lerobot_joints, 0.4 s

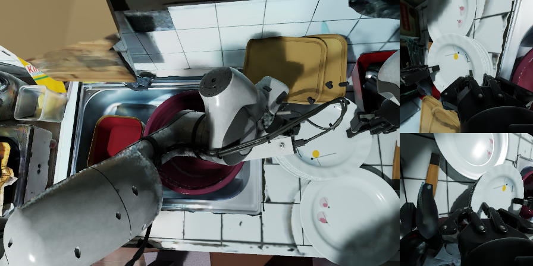R joints -7 29 -13 -109 24 119 -38, 537 -436 164, -17 33 -93, 1 94 33, 39. L joints -31 47 -13 -87 -29 143 -20, 529 -249 160, -11 -48 -87, -6 88 -47, 31. Camera 358 -130 916, 24 15 -96, 2 -99 -14
{"right_j1.pos": -7.3, "right_j2.pos": 29.5, "right_j3.pos": -13.2, "right_j4.pos": -109.2, "right_j5.pos": 24.1, "right_j6.pos": 118.8, "right_j7.pos": -37.6, "right_grip.pos": 43, "left_j1.pos": -30.7, "left_j2.pos": 46.8, "left_j3.pos": -13.0, "left_j4.pos": -87.1, "left_j5.pos": -28.9, "left_j6.pos": 142.8, "left_j7.pos": -19.7, "left_grip.pos": 35}

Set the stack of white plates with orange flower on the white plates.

{"right_j1.pos": -6.6, "right_j2.pos": 26.4, "right_j3.pos": -13.4, "right_j4.pos": -109.9, "right_j5.pos": 23.5, "right_j6.pos": 116.8, "right_j7.pos": -36.0, "right_grip.pos": 0, "left_j1.pos": -31.7, "left_j2.pos": 45.3, "left_j3.pos": -12.3, "left_j4.pos": -85.7, "left_j5.pos": -28.4, "left_j6.pos": 140.8, "left_j7.pos": -21.6, "left_grip.pos": 0}
